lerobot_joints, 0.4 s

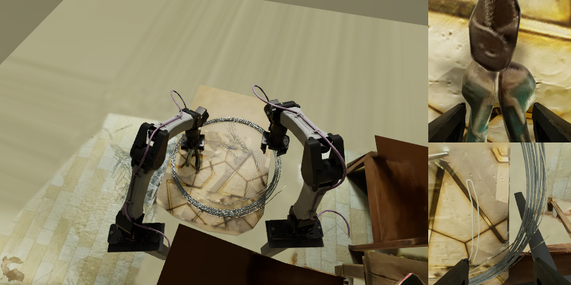R joints 11 103 80 -74 -3 27, 291 -243 130, -12 3 -99, -28 -96 1, 49. L joints -30 135 103 -62 0 -27, 374 94 22, -5 3 -100, -5 -100 -3, 54. Camera -178 -7 983, 53 0 -85, -2 -100 -2
{"right_j1.pos": 11.1, "right_j2.pos": 102.7, "right_j3.pos": 79.6, "right_j4.pos": -73.7, "right_j5.pos": -2.9, "right_j6.pos": 27.0, "right_grip.pos": 55, "left_j1.pos": -30.2, "left_j2.pos": 134.6, "left_j3.pos": 103.1, "left_j4.pos": -61.7, "left_j5.pos": 0.0, "left_j6.pos": -27.0, "left_grip.pos": 60}

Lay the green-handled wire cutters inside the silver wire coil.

{"right_j1.pos": 11.1, "right_j2.pos": 102.7, "right_j3.pos": 79.6, "right_j4.pos": -73.7, "right_j5.pos": -2.9, "right_j6.pos": 27.0, "right_grip.pos": 56, "left_j1.pos": -30.4, "left_j2.pos": 134.1, "left_j3.pos": 101.4, "left_j4.pos": -58.1, "left_j5.pos": 0.3, "left_j6.pos": -25.9, "left_grip.pos": 15}
